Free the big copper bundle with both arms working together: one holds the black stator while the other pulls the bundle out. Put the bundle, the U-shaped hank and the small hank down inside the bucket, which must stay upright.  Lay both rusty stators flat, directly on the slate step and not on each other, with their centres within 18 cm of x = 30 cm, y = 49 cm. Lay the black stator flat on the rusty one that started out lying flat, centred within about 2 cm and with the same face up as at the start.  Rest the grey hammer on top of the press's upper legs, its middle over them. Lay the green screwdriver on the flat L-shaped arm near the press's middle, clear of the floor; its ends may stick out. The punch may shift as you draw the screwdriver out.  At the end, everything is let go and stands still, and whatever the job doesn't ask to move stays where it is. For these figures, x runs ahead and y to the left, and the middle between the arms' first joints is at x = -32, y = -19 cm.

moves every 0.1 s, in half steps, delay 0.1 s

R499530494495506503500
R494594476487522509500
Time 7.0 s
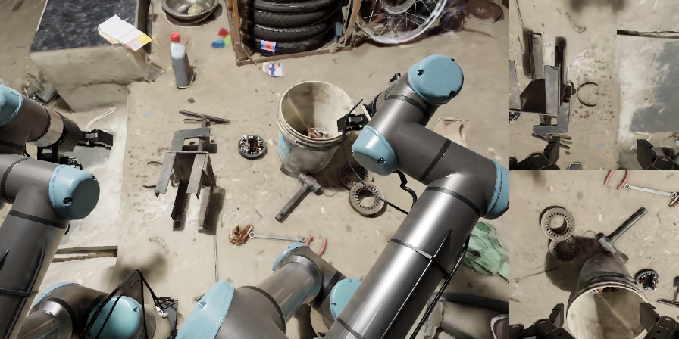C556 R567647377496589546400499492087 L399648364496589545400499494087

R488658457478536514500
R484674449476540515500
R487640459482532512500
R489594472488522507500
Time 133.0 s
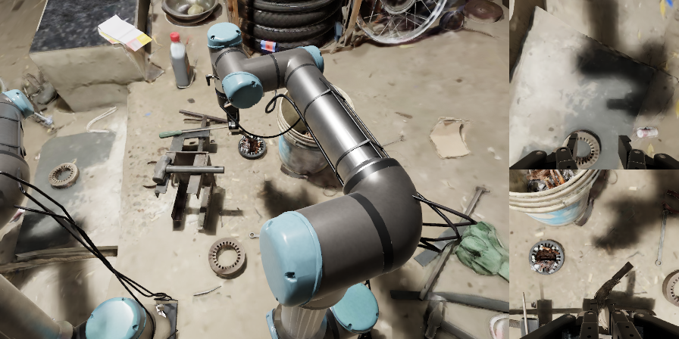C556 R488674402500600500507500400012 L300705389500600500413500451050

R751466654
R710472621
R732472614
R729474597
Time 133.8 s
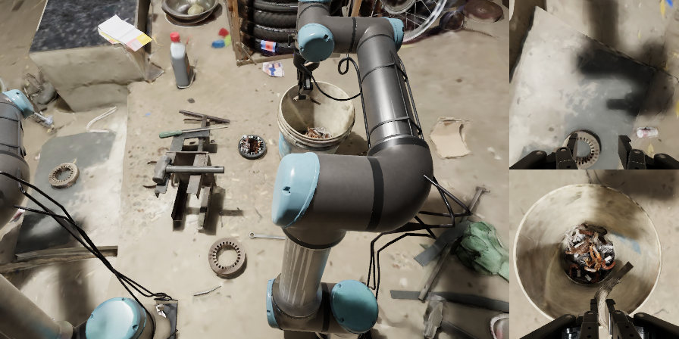C556 R539667430501600500507500400012 L300705389500600500413500451050

R538500511
R519502506
R508504502
R504504503
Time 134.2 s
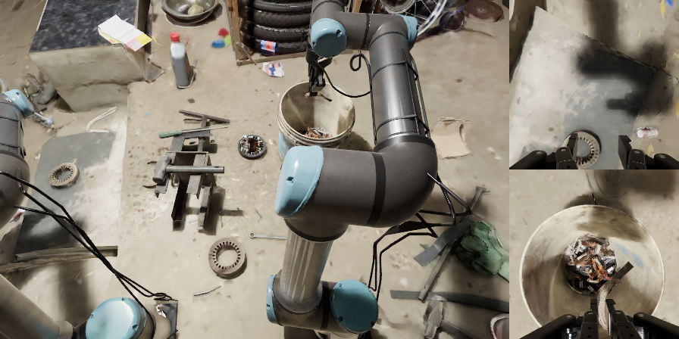C556 R546666432501600500507500400012 L300705389500600500413500451050

R501504502
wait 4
R498518505
R500560513
R502622524
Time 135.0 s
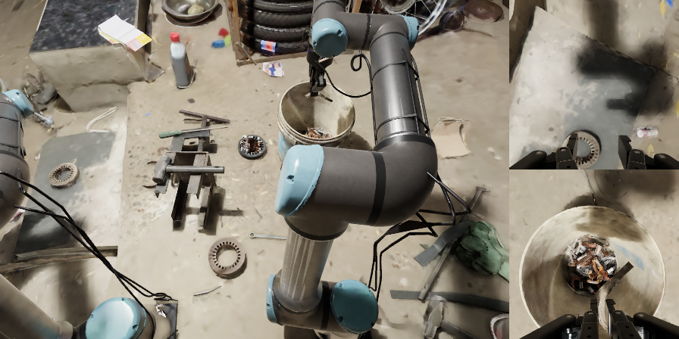C556 R546667432500600500507500400012 L300705389500600500413500451050

R503690526
R502744521
R500702513
R499718498
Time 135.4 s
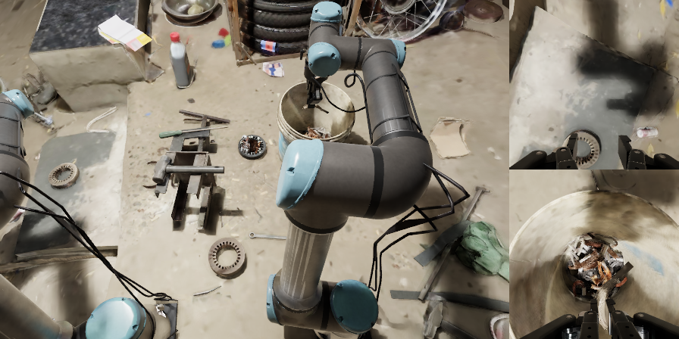C556 R547686436500600500507500400012 L300705389500600500413500451050

R498716483
R495710473
R495674469
R496620475
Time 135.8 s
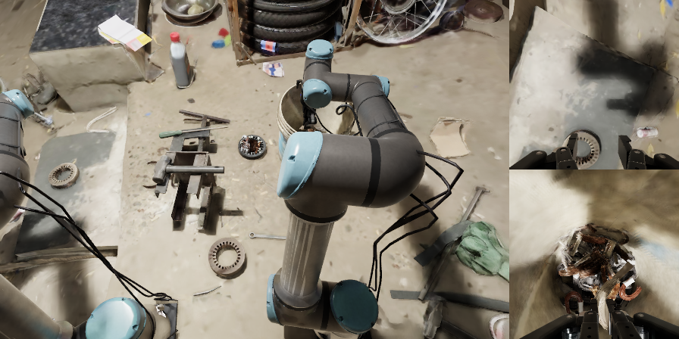C556 R546712435500600500507500400012 L300705389500600500413500451050

R497572481
R499538489
R499518494
R498508496
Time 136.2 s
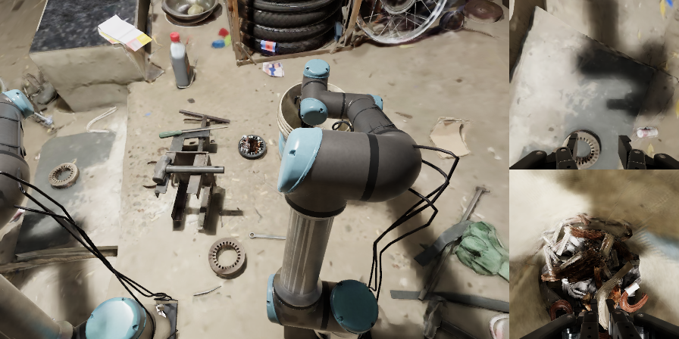C556 R546723432500600500507500400012 L300705389500600500413500451050

R499504498
R499504498
hold
hold
R500500500500500500516
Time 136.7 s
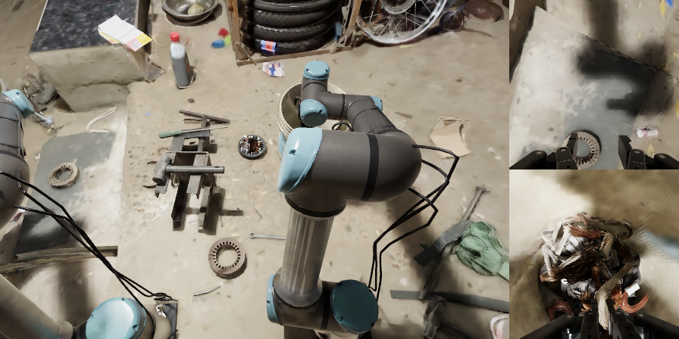C556 R546724432500600500507500400012 L300705389500600500413500451050

R500498500500500500516
R500498500500500500516
R500498500500500500516
R500472500500500500507
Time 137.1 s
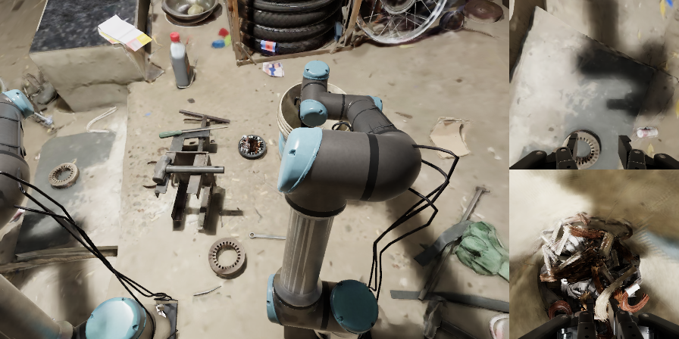C556 R546724432500600500507500400024 L300705389500600500413500451050

R500446500
R500402500
R500366500
R500340500
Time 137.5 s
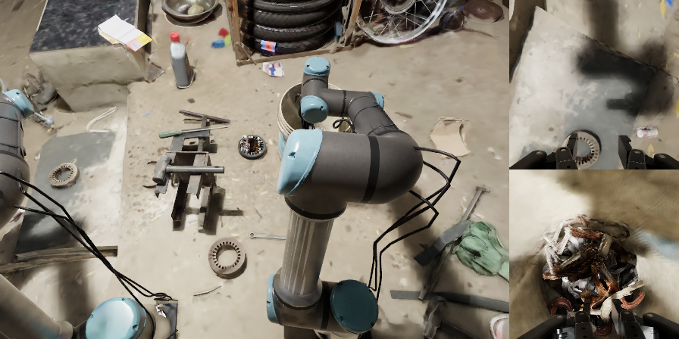C556 R546719432500600500507500400028 L300705389500600500413500451050

R501326497
R501318488
R501358488
R502356478
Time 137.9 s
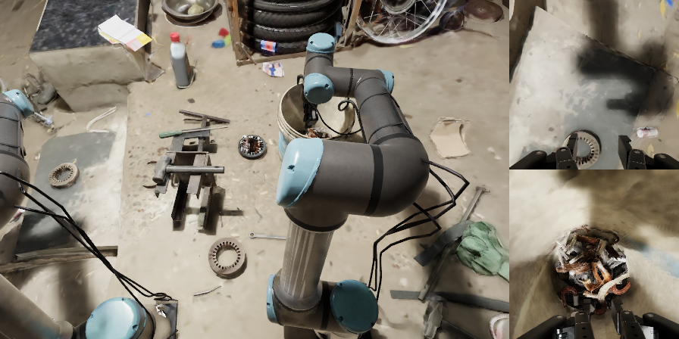C556 R546699432500600500507500400028 L300705389500600500413500451050

R503358464500500500510
R505350450500500500510
R505360445500500500515
R505376443500500500514
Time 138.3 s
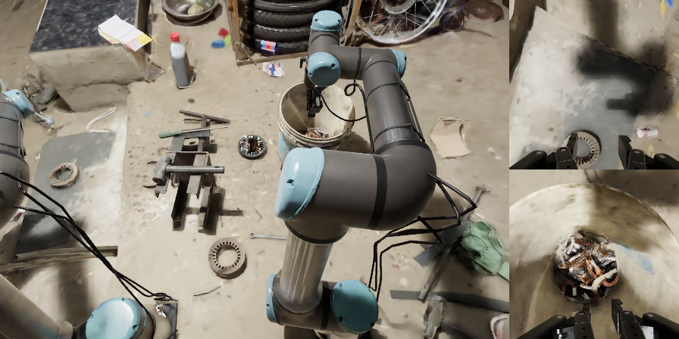C556 R546683428500600500507500400032 L300705389500600500413500451050

R504410457500500500505
R503442471501500502505
R502466483
R501480493
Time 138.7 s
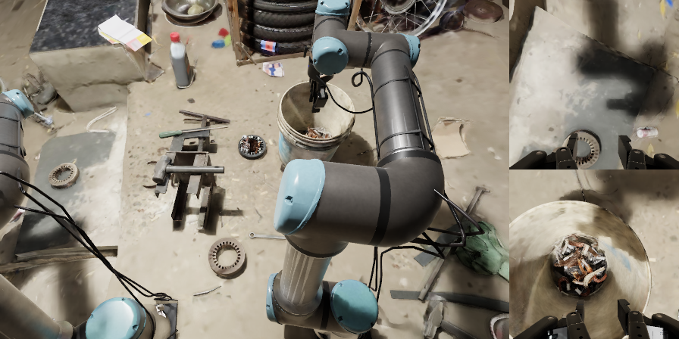C556 R547671423500600499507499400042 L300705389500600500413500451050

R500488496
R501492497
R502494499
R502494499
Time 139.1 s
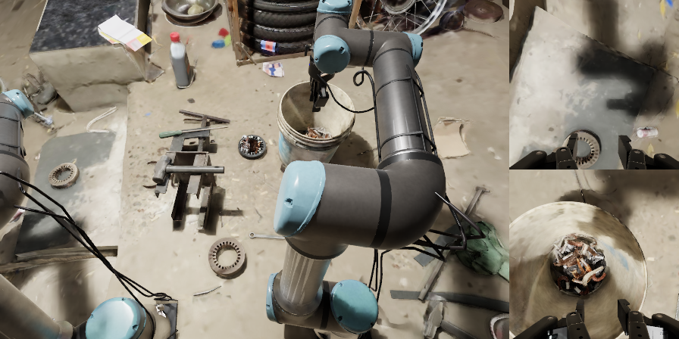C556 R547670422499600500507500400043 L300705389500600500413500451050

R502494499
R500496500
R500496500
R500496500
R500496500
R500496500
R500496500
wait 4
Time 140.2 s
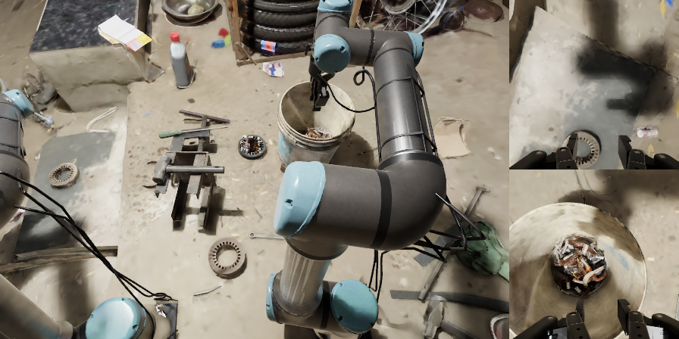C556 R547669422500600500507500400043 L300705389500600500413500451050

hold
L512496501
L541484501
L589466500500502500500
L647448494500504500500
L701432481500506500500
L748426460500508500500
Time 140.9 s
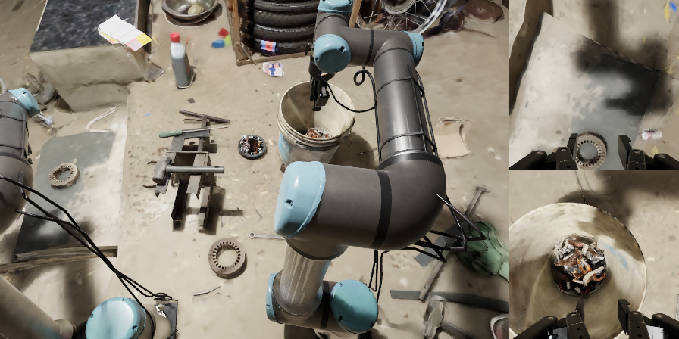C556 R547669422500600500507500400043 L309702389500600500412500452050

L704442461500508500500
L727448437500508500500
L743458408500510500500
L695470420500508500500
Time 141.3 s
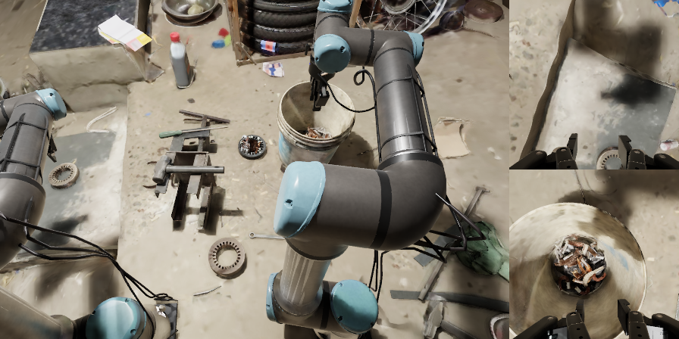C556 R547669422500600500507500400043 L337694385500600500411499455050

L713480390500508500500
L719498362500508500500
L673504382500508500500
L677522357500508500500
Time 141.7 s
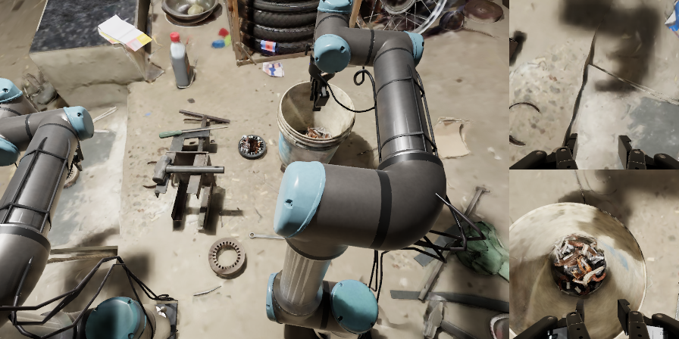C556 R547669422499600500507500400043 L363691372500600500409499458050

L669544337500510500500
L665568316500510500500
L624562350500508500500
L606578347500508500500
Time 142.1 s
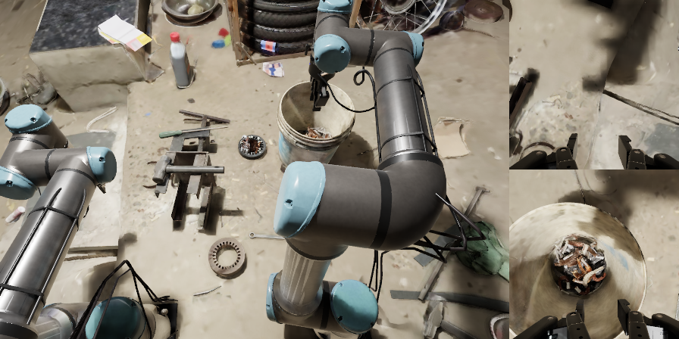C556 R547669422500600500507500400043 L384694354499600500408500461050

L586590356500508500500
L574602358500508500500
L560604370500508500500
L545596394500506500500
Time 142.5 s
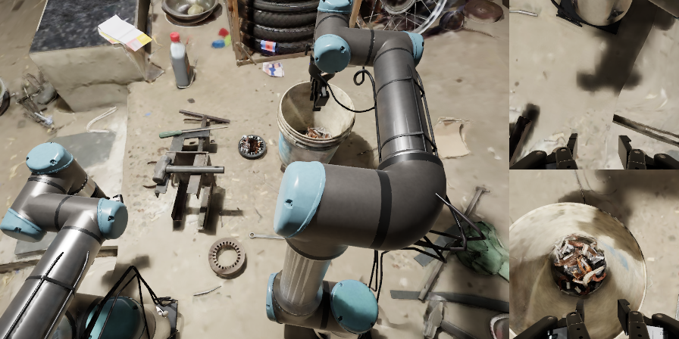C556 R547669422500600500507500400043 L396704336500600500407500464050

L531576422
L519552451
L510530472
L506516486
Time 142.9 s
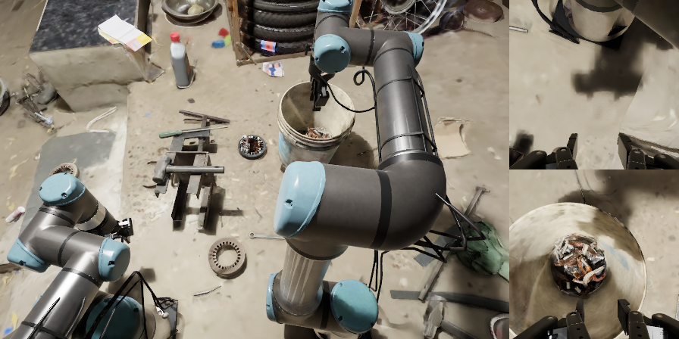C556 R547669422500600500507500400043 L400714326500600500406500466050

L502508492
L500504496
hold
L505504502
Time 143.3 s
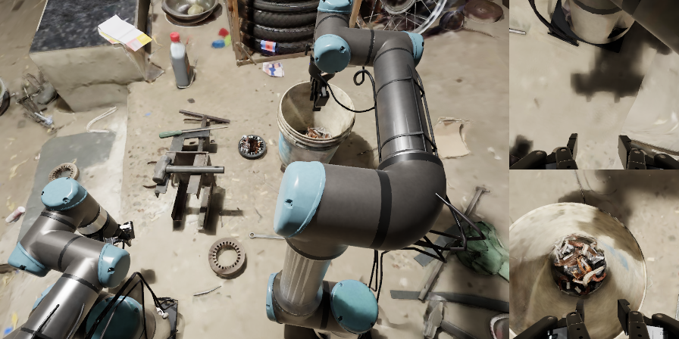C556 R547669422499600500507500400043 L400715324500600500406500466050

L523508513500502500500
L548514526
L579522542500504500500
L613532550500506500500
L647540553500508500500
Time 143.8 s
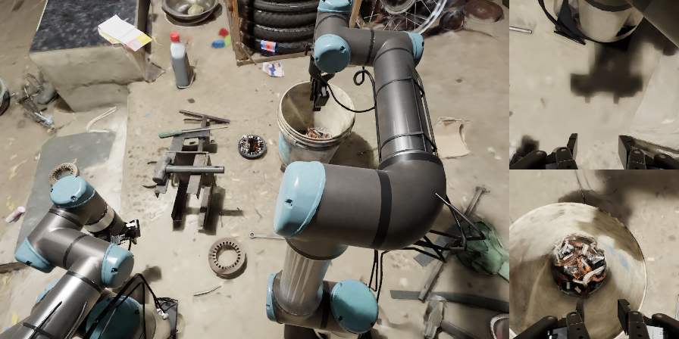C556 R547669422499600500507500400043 L405716327500600500406500467050

L677548546500508500500
L698552530500508500500
L712556511500508500500
L715558486500508500500
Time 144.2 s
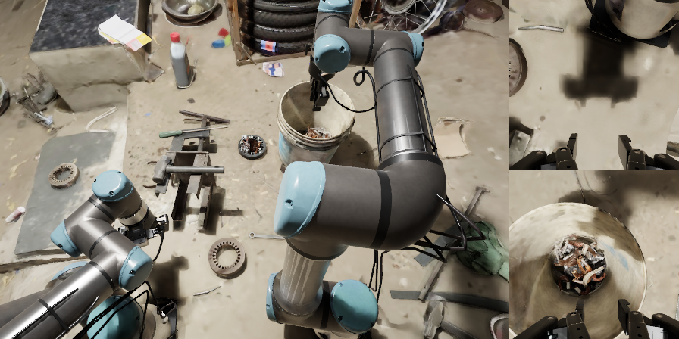C556 R547669422499600500507500400043 L425722333500600500405500470050

L708558465500508500500
L691556450500508500500
L666550441500508500500
L634542441500506500500
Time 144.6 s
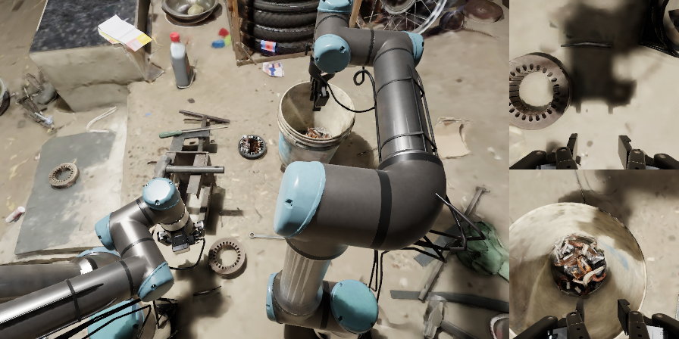C556 R547669422499600500507500400043 L450728331500600500404500473050

L599532451
L563520466
L536512478
L518506488
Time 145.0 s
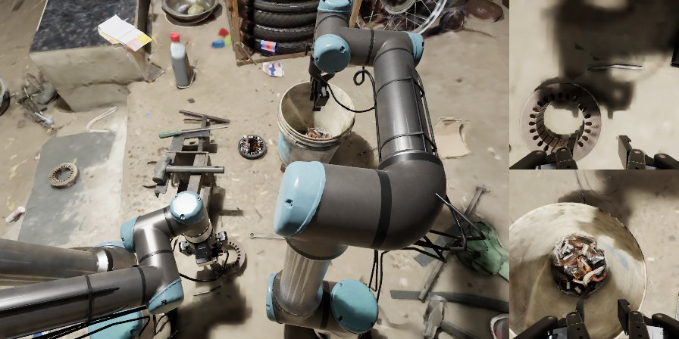C556 R547669422499600500507500400043 L463732325500600500403500475050

L508504494
L504502498
hold
hold
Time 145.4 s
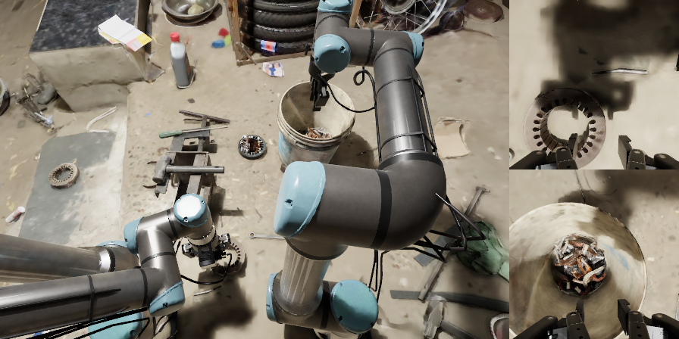C556 R547669422499600500507500400043 L465733324500600500403500475050

hold
L501512497
L503522496
L502530495
L502528495
L502530495
L502528495
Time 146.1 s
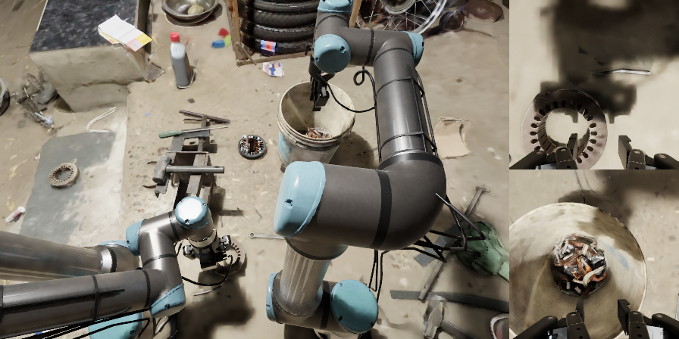C556 R547669422499600500507500400043 L465736323500600500403500475050

L500528496
L500526496
L501524497
L501522497
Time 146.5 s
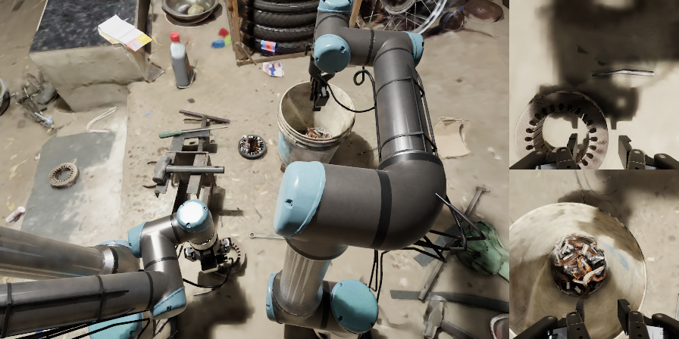C556 R547669422499600500507500400043 L465739323500600500403500475050

L501520497
L499518498
L499516498
L500514500
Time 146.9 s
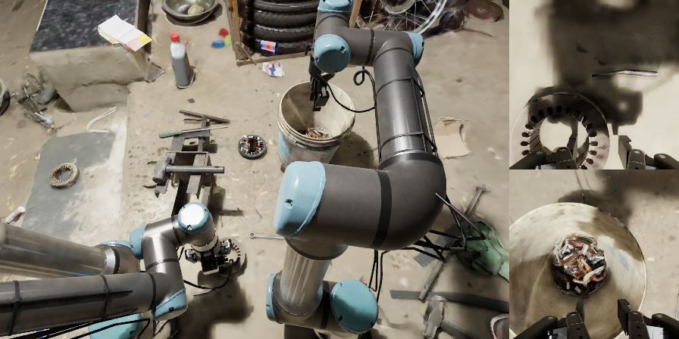C556 R547669422499600500507500400043 L466741323500600500403500475050

L500512500
L500512500
L500510500
L500510500
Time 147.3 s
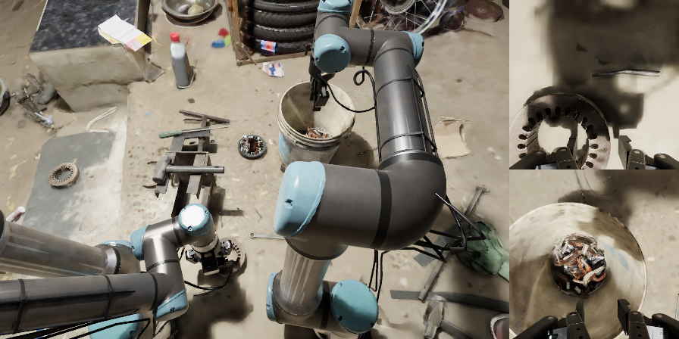C556 R547669422499600500507500400043 L466743323500600500403500475050

L500510500
L500510500
L499508498
L499508498
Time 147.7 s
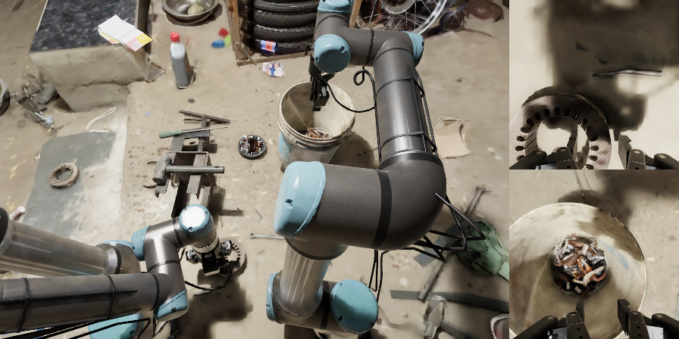C556 R547669422499600500507500400043 L466744323500600500403500475050

L499506498
L500508500
L500508500
L500508500
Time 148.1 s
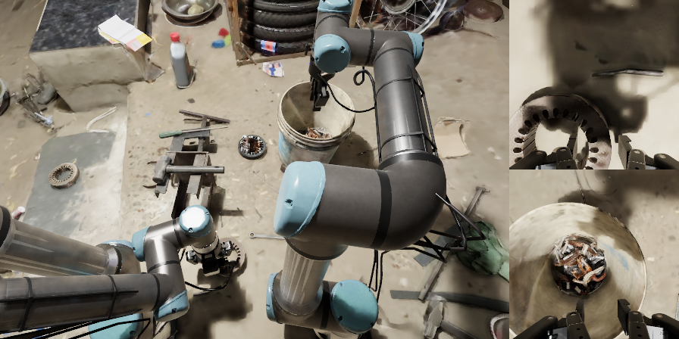C556 R547669422499600500507500400043 L466745323500600500403500475050

L500508500
L498506501
L498504501500500500460
L497502499500500500460
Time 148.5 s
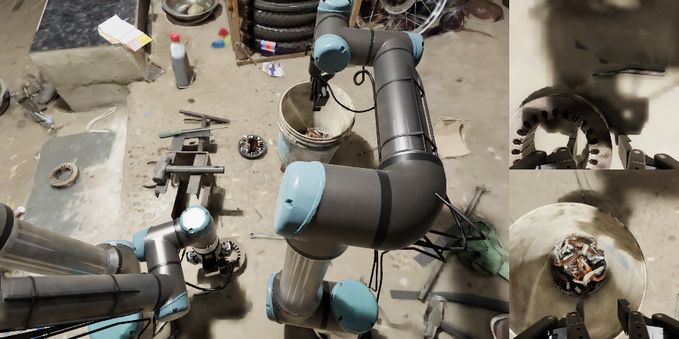C556 R547669422499600500507500400043 L466746323500600500403500475050

L497502499500500500460
L499500498
L500500500500500500460
L500500500500500500472
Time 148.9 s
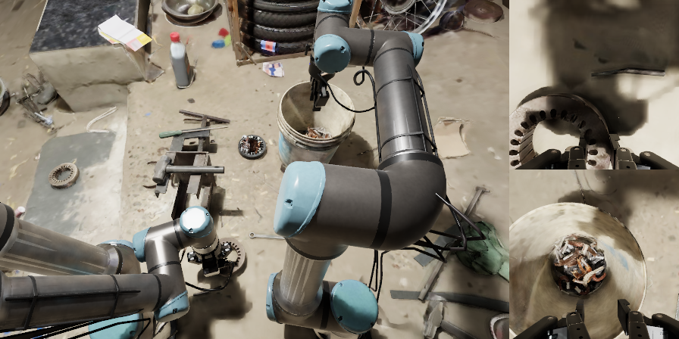C556 R547669422499600500507500400043 L465746323500600500403500475028

L500500500500500500473
L500500500500500500472
L498476501
L498452501
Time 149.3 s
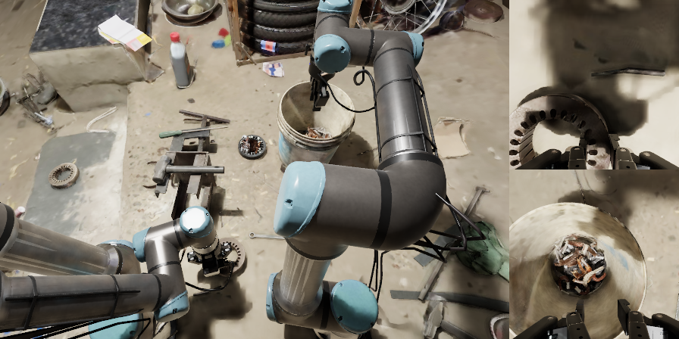C556 R547669422499600500507500400043 L465746323500600500403500475028

L475418509500494500490
L453392518502490499490
L427376528502486499490
L405368535502482499490
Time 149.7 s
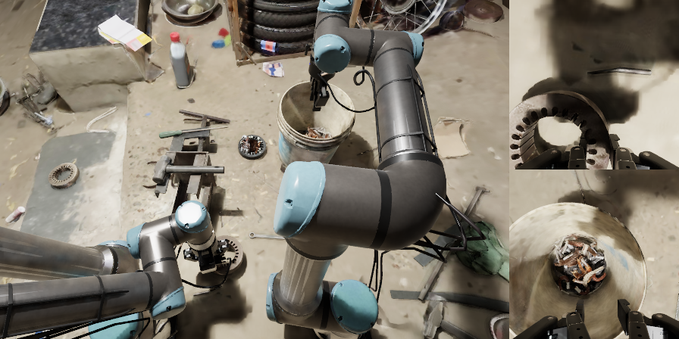C556 R547669422499600500507500400043 L463738323499600500404499474027

L393366537499480498490
L387364538499480498490
L382364538499478498490
L410396528499484498490
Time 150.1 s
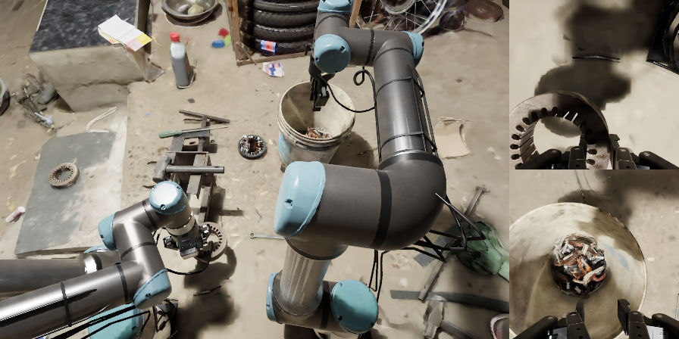C556 R547669422499600500507500400043 L450723328499600500406499466027

L409396529502484499490
L407394530502482499490
L398382534502482499490
L389374539502480499490
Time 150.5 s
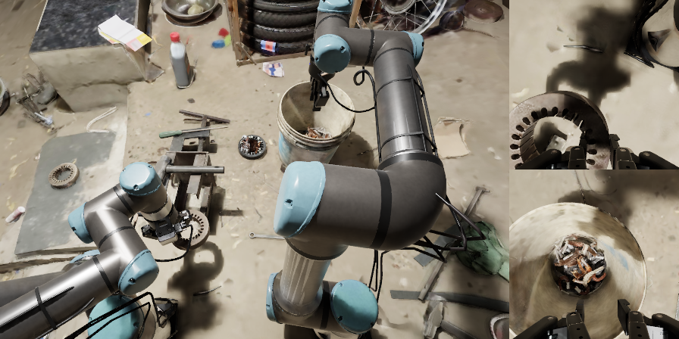C556 R547669422499600500507500400043 L439710332499600500409499459027

L385368539502478499490
L383366540502478499490
L410396530500484500490
L410396530500484500490
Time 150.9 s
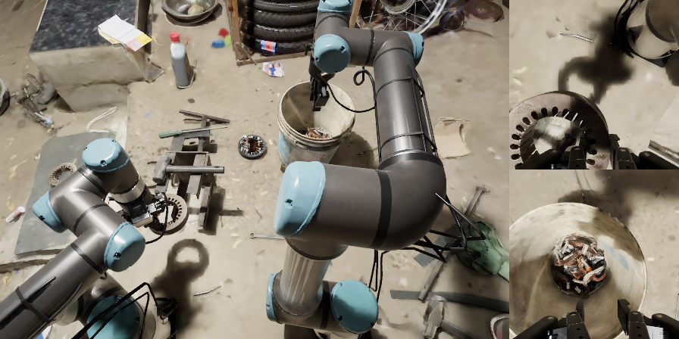C556 R547669422499600500507500400043 L425695336499600500413500451027

L418404528500484500490
L418406528500484500490
L437428522502488499490
L457450514502492499490
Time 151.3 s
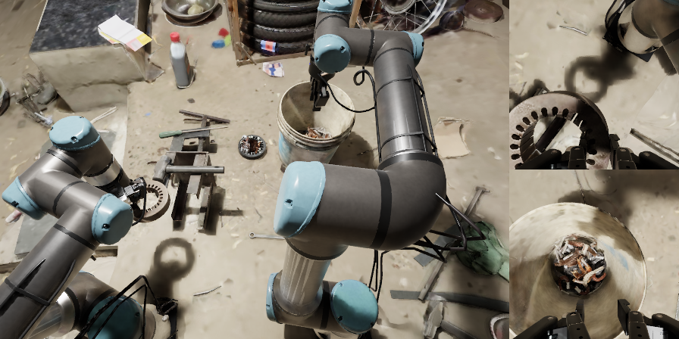C556 R547669422499600500507500400043 L415684340499600500416499446027

L475470509
L488484504
L495490503
L499494503
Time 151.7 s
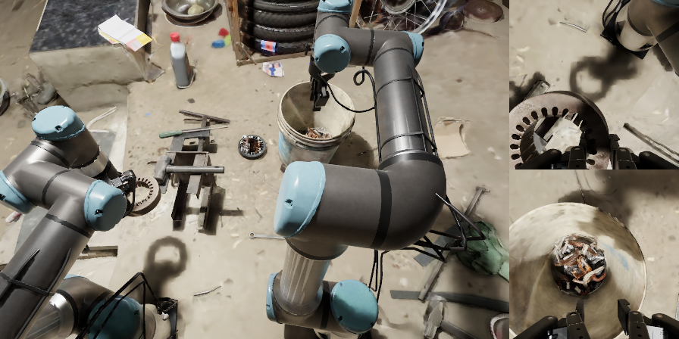C556 R547669422499600500507500400043 L411679341499600500417499444027

L499494503
L501496502
L499496507
L494496523
L486498551
L473500585
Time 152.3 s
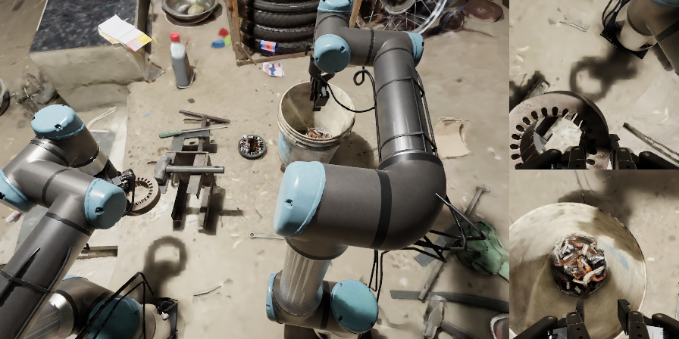C556 R547669422499600500507500400043 L411679342499600500417499444027

L453508620
L429522654
L396540683
L357564702
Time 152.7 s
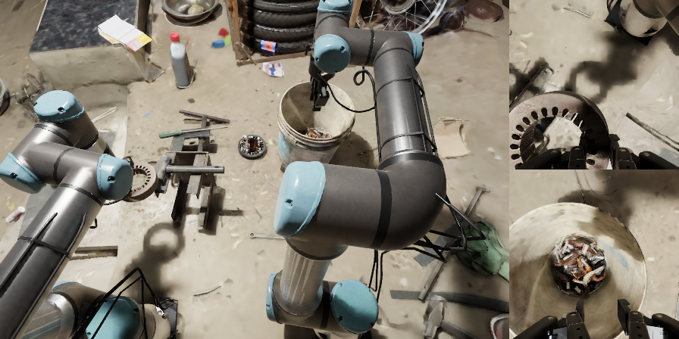C556 R547669422499600500507500400043 L406680354499600500417499444027

L377556659
L343580664
L305606661
L336590627
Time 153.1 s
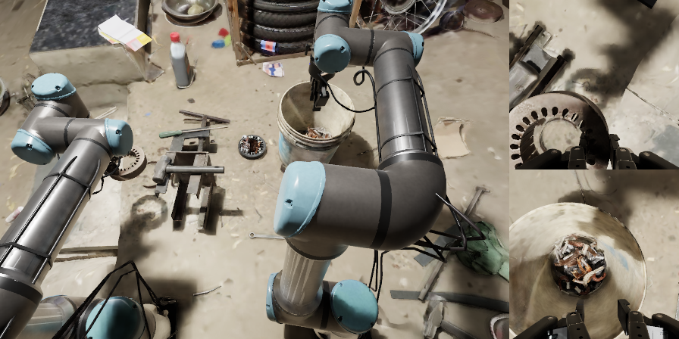C556 R547669422499600500507500400043 L390688376499600500417499444027

L293622625
L341594585
L295628583
L252664570
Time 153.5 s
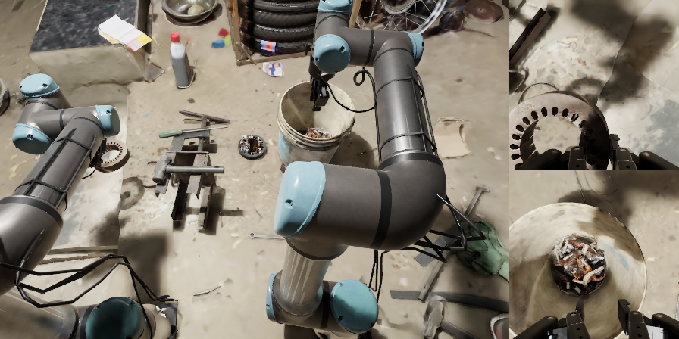C556 R547669422499600500507500400043 L368701391500600500417499444027

L290638554
L255672534
L317630519
L286660499
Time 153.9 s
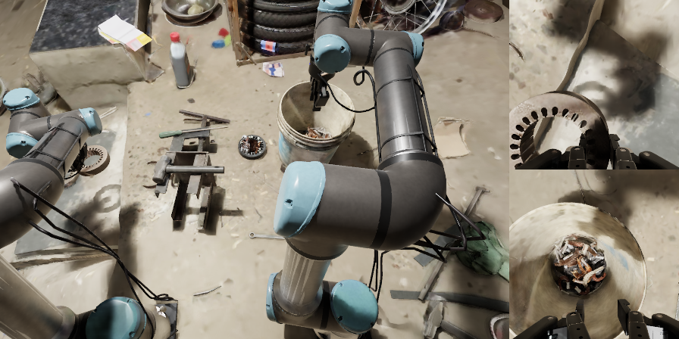C556 R547669422499600500507500400043 L341719398500600500417500444027

L340620493
L309652473
L293674452
L331642457
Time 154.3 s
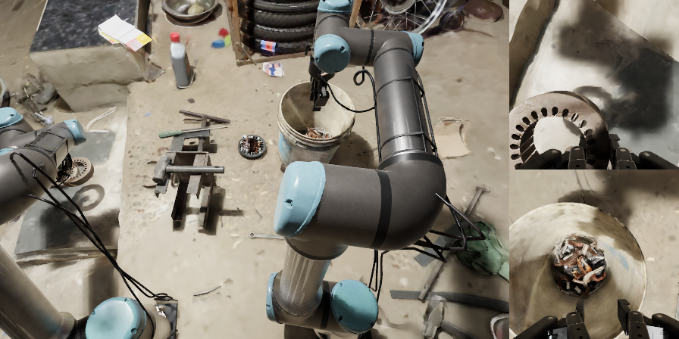C556 R547669422499600500507500400043 L319737397500600500417500444027

L327654441
L341648433
L357638432
L386612441
